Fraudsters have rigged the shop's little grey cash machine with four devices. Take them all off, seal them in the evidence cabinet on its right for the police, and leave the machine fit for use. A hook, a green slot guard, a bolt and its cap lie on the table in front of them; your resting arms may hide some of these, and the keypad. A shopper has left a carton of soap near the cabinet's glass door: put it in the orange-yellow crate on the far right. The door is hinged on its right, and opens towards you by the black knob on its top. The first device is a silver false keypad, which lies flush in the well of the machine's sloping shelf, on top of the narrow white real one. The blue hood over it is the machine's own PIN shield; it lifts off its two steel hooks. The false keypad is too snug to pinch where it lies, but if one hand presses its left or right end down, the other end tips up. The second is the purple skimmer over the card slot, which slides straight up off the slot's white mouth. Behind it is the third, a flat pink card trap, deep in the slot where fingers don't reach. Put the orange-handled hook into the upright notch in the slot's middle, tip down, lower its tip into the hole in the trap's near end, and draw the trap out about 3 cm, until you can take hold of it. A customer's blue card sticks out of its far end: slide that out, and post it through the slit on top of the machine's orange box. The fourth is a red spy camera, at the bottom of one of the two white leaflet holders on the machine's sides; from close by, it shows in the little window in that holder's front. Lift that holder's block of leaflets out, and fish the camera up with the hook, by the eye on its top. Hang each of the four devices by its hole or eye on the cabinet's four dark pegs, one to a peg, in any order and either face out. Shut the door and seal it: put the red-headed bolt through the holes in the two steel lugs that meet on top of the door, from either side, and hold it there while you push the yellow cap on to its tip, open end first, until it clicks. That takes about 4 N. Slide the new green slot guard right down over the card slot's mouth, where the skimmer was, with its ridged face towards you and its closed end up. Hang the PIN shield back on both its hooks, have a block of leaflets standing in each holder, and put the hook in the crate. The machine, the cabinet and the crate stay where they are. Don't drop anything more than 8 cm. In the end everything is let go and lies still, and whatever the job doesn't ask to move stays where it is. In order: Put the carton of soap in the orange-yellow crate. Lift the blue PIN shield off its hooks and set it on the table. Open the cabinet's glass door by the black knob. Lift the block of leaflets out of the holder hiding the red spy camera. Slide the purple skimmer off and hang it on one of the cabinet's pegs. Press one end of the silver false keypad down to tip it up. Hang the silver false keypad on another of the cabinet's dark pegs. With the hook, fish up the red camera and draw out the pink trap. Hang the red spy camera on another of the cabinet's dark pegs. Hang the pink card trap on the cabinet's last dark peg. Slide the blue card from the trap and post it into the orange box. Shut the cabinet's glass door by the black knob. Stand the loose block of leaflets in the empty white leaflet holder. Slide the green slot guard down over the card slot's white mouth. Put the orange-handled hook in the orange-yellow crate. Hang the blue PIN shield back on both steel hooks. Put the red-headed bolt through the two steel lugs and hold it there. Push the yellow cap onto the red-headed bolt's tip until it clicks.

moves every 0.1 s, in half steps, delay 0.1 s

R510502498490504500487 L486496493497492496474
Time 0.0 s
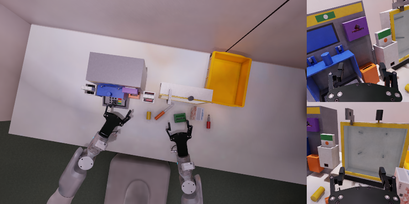C587 R530675233485488598599497515070e548686089 L471671251555491583582526448069e392683129

R520504496482508500488 L472494483494484493474
R543500491465516501492 L459476490487468484483
R561506487447522503500 L449462502481454475500
R569496486443524502500 L462452514485458475500
R571490487443524502500 L474456524487464478500
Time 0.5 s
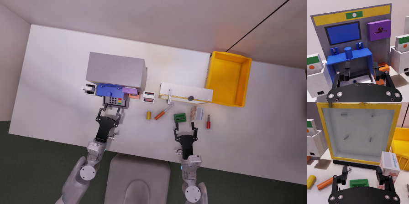C587 R539680231498522597600501502059e548686091 L461667251530496595595511470045e397686124

R558484492454522503500 L484462522491474486500
R546480497464518501500 L493470514496484491500
R529486500476510503500 L495484507499492494500
R519488504488508502500 L498494502
R518498500493504495500 Le491498506
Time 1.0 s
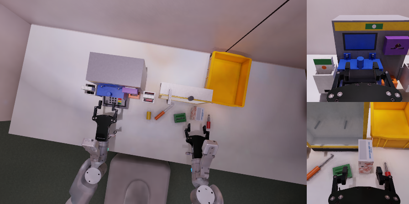C587 R550679228509555583599503487059e547684107 L458661255514500599599500486045e409688126

R506498501 Le489498506
hold
hold
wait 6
R502508510 L502502508
R504518520 L504506518
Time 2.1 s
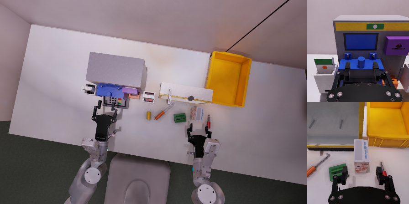C587 R552679228512557581599500485059e552682109 L458660255513500599599500487045e408687127

R505526534 L505508525
R507530542e540478516 L508510531
R506526540e542476518 L507510531
R514522536 L507510531e497490527
R504516528 L505508523e495490524
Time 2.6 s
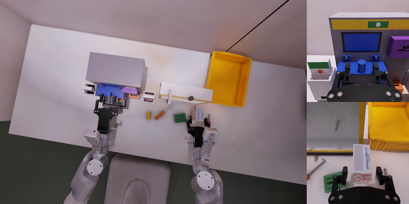C587 R554686237512557581599500485059e559679112 L459663262513500599599499487045e410686131

R502510518 L501504516
R500502510 L502502508
R501500504e513494501
Re512494500
R504498501
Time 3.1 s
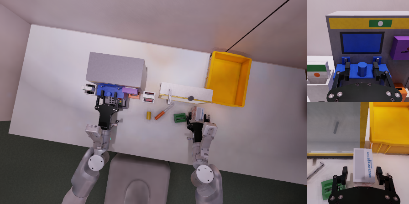C587 R554688240512558581599501485059e560677114 L459664265513500599599500487045e409685134

hold
hold
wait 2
R498498500500498500463 L500500500500500500463
R498500500500498500463 L500500500500500500463
R500500500500500500474 L500500500500500500474
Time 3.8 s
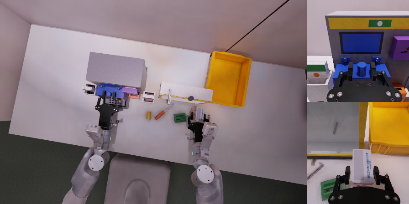C587 R554688241512557581599500486040e561677114 L459664265513500599599500487024e409685134

R500500500500500500489 L500500500500500500492
R500500500500500500490 L500500500500500500493
R500500500500500500490 L500500500500500500492
R500500500500500500490
hold
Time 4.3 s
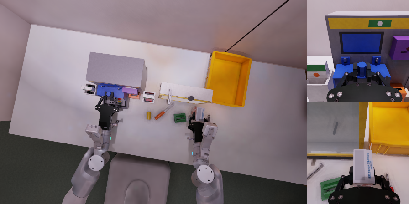C587 R554688241512557581599500486032e561676114 L459664265513500599599500487016e409685134

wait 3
R503486493 L500494500
R506474489 L500490500
R523442481 L500486500
R537420474e535480499 L498486500
R575422488e561462500 L497490496
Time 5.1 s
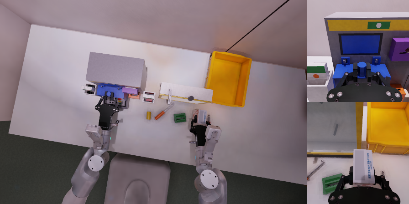C587 R555684238511559580599500486032e561676114 L460663265513501599599500487016e409685135

R605438503504504497490 L496492493
R618452508502506498490 L497496484
R613456511502506498490e574434495 L496498478e481502488
R609460533502506498490e570424510 L491498457e474506473
R604464550 L490496441
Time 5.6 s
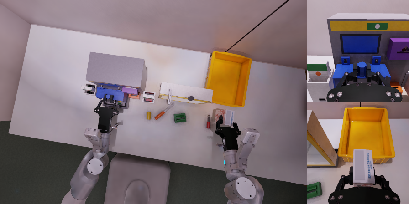C587 R580669239512558581599501484032e578663115 L459662261513500599599499487016e407685132

R574472579 L467502429
R551478600 L442502428
R526506597 L405510467
R519526584 L388514503
R509564545 L375512520
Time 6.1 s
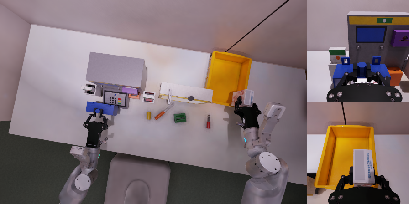C587 R596668259514557581598500483032e580650128 L446663249514500599599499486016e395686120

R499580515 L380510521
R497580496 L378514521
R495566495 L378514521
R496540499 L385528528
R496528501 L394542532
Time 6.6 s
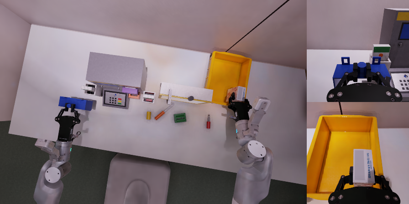C587 R596683262515557581598500482032e577651130 L420665253514500599599499486016e382682115

R496510503 L434562536
R496504501 L471572539
L498562531
L503544522
R496498503 L500526510
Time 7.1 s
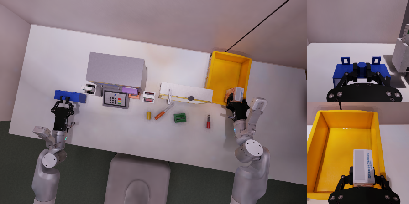C587 R596687262515557581598500482032e577652130 L406681262513500599599500487016e381681118

R496496503 L501520504
R498498500 L500510500
hold
hold
hold
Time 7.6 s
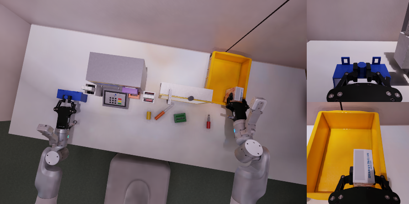C587 R596687262514557581599500483032e577652130 L407684263513500599599499487016e382681119

hold
R500500500500502500514 L500500500500500500529
R500500500500502500514 L500500500500500500529
R500500500500500500511 L500500500500500500523
L500500500500500500507
hold
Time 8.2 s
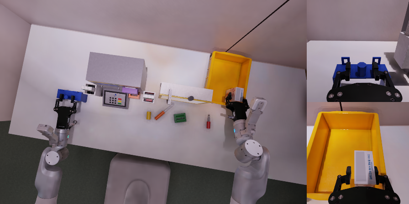C587 R596686262514557581598500482044e577652130 L407685263513500599599500487043e382681119

hold
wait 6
R498488490 L497494486500500500509
R496476482 L496488472500500500509
R496446462 L513478452498500500506
R493426444 L534470438494500501500
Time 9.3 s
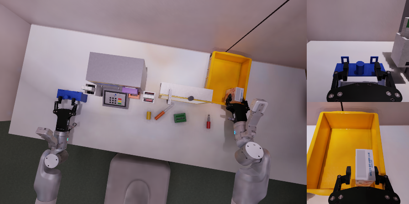C587 R595683259514558580598500482044e578653128 L407683259513500599599500487052e381681117

R481412437 L572468454492500502500
R466412436 L600470479490500502500
R453412440 L620468489490502500500
R449414443 L619464492490502500500
R437416452e496508499 L619464492490502500500
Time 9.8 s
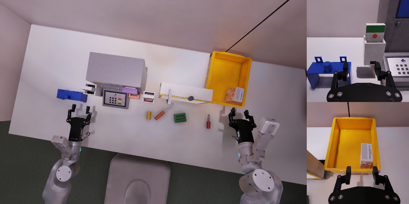C587 R589664245515558580598499482044e582655119 L425677251512509599599501487052e385683114

R426418458e490504510 L619462492492502500500
R415430483506498499500 L619462492491502498500
R398442509510496500500 L618462490489502498500
R383464528509494502500e465500548 L618462490490502500500
R429480523506496501500e489490527 L573474495e548496535
